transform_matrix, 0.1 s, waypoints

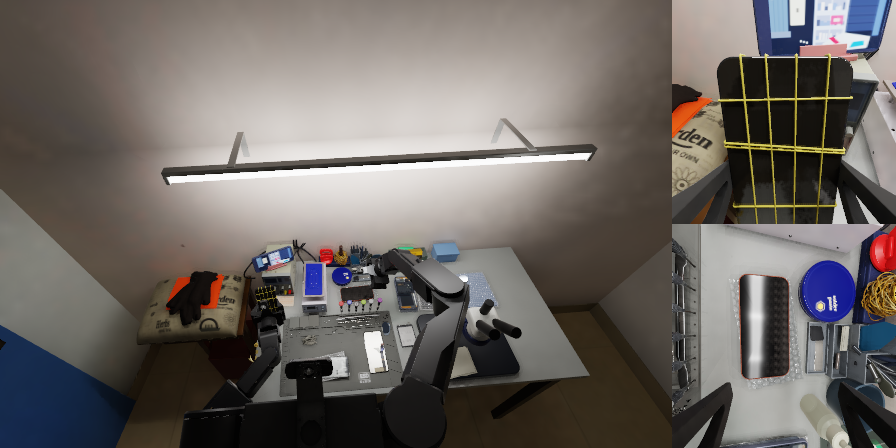R 584 -222 128, 23 38 -90, 96 4 26, 80. L 498 194 128, 95 17 -25, 17 -99 0, 73. Camera -124 -50 1196, 70 -4 -72, -7 -100 -2
right matrix: -0.135 0.964 0.230 0.584 0.926 0.040 0.376 -0.222 0.354 0.264 -0.897 0.128; gripper: 0.080
left matrix: 0.245 0.172 0.954 0.498 0.042 -0.985 0.167 0.194 0.969 -0.001 -0.248 0.128; gripper: 0.073

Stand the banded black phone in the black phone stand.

right matrix: -0.136 0.964 0.230 0.584 0.924 0.040 0.380 -0.222 0.357 0.264 -0.896 0.127; gripper: 0.082
left matrix: 0.251 0.168 0.953 0.501 0.041 -0.986 0.163 0.195 0.967 -0.002 -0.254 0.117; gripper: 0.033
